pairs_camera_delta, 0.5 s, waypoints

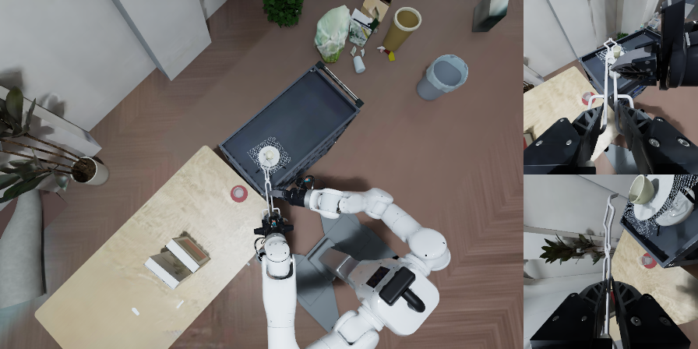R 42 72 1213, -85 -13 50, 48 20 86, 4. L 39 165 1182, -7 -47 88, 99 -10 2, 22. Camera 1544, 0 -17 -99

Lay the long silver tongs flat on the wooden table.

R: position x=-23 y=+20 z=-21 rotation rx=+0.1 ry=+0.0 rz=+0.0 grip=+17 | L: position x=-22 y=+19 z=-21 rotation rx=-0.1 ry=+0.2 rz=-0.1 grip=-22
